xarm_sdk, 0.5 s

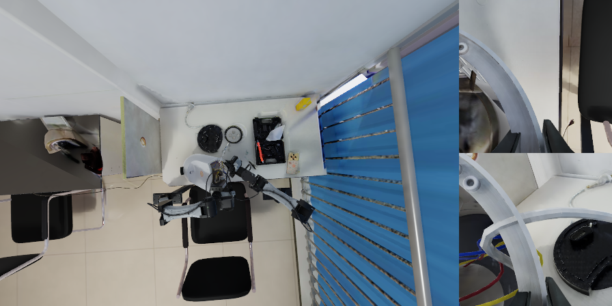R 247 -38 232, 53 80 -28, 72 -60 -34, 9. L 89 2 224, 27 -11 -96, -96 -2 -26, 14. Camera 249 -73 1207, 5 1 -100, -4 -100 -1
right.set_servo_cartesian([247.4, -38.3, 232.5, -128.9, -63.9, 2.1])
right.set_gripper_position(81)
left.set_servo_cartesian([88.8, 2.1, 223.7, -164.5, -6.4, -90.4])
left.set_gripper_position(118)

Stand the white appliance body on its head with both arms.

right.set_servo_cartesian([250.3, -53.3, 275.0, -132.7, -67.7, 4.3])
right.set_gripper_position(0)
left.set_servo_cartesian([88.4, -25.0, 266.1, -163.6, -17.1, -90.3])
left.set_gripper_position(0)
